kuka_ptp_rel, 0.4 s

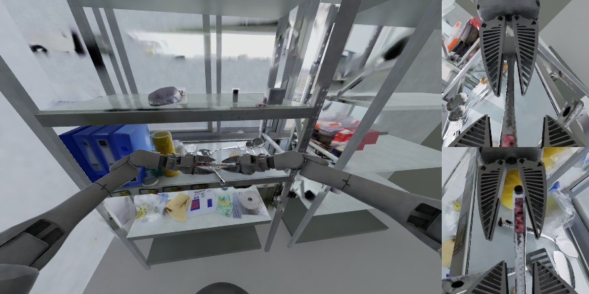R joints -15 -65 -48 -113 14 1 31, 590 -4 113, 44 79 -42, 73 -4 68, 28. L joints 29 53 23 -95 -7 -23 -53, 587 64 109, 35 -85 -40, -70 5 -72, 57. Base. Camera 51 22 541, 87 -1 -50, -1 -100 1

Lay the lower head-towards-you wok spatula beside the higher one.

R: GRIP(0.0)
L: PTP_REL {A1 -1.01, A2 -1.02, A3 0.74, A4 0.69, A5 0.51, A6 0.00, A7 0.36}
L: GRIP(58.1)
SET_base({forward 0.0, left 0.0, turn_left -0.05})
